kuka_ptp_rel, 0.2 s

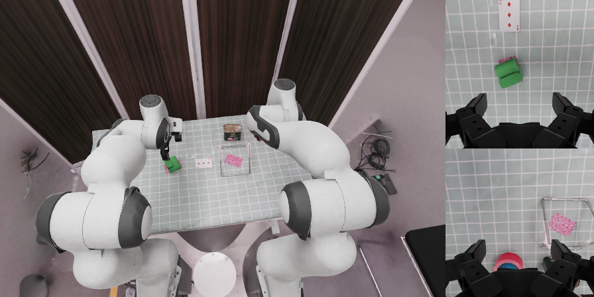R joints 3 -5 -1 -133 0 128 132, 497 -231 242, 0 0 -100, -9 100 0, 85. L joints 5 -9 -10 -141 -1 133 36, 461 218 218, 1 2 -100, -100 -9 -2, 85. Camera -119 -16 1193, 51 -1 -86, -2 -100 0

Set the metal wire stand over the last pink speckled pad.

R: GRIP(84.8)
L: PTP_REL {A1 0.00, A2 0.09, A3 -0.04, A4 0.04, A5 0.09, A6 0.10, A7 -0.12}
